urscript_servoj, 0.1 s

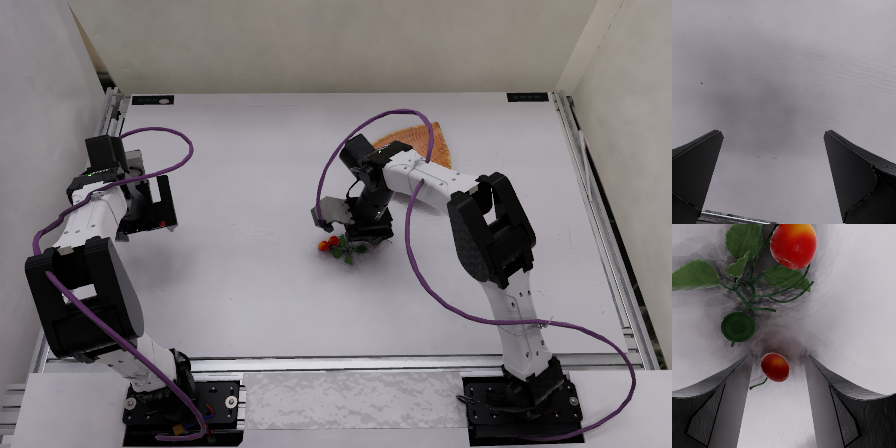R joints 34 129 100 -56 -16 -71, 350 -44 18, -9 27 -96, 96 29 -1, 44. L joints 16 90 62 -37 0 2, 321 407 92, 40 13 -91, 27 -96 -2, 87. Camera -183 24 963, 51 0 -86, 0 -100 -1
servoj([0.5927, 2.2474, 1.7373, -0.9768, -0.2835, -1.2381]) # right
rq_move(128) # right
servoj([0.2859, 1.5776, 1.0856, -0.6459, 0.0044, 0.0324]) # left
rq_move(1) # left

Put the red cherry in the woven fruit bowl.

servoj([0.5850, 2.2534, 1.6807, -0.9137, -0.3016, -1.2370]) # right
rq_move(156) # right
